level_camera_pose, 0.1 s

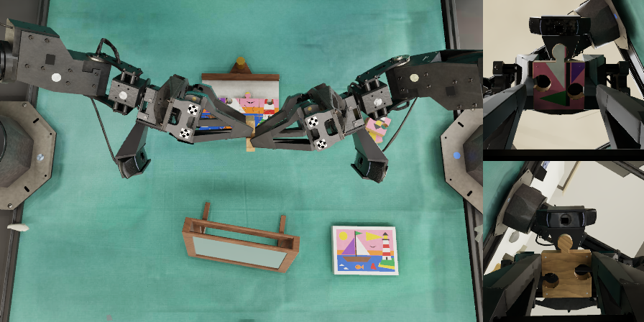R 25 480 126, -92 20 -35, 1 -87 -50, 37. L -1 472 142, 94 20 -29, -3 87 49, 52. Camera 664, 0 98 19, 100 0 0
R506620281408520465501413450037 L500618285594520471497587549052

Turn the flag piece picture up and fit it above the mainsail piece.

R506620281408519465501413450026 L500616285594519470499586550052
